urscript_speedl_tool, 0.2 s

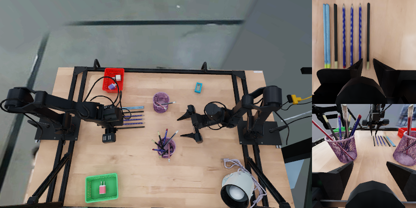R 139 978 303, -91 39 -14, -15 1 99, 79. L -192 1014 313, 30 95 2, 7 0 -100, 24. Camera 1036, 1 92 40, 100 -2 0

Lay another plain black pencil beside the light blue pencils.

speedl(in_tool([0.006, -0.136, 0.020, 0.09, 0.00, -0.05]), a=5) # right
rq_move(0) # right
speedl(in_tool([0.000, 0.000, 0.000, 0.00, 0.00, 0.00]), a=5) # left
rq_move(175) # left
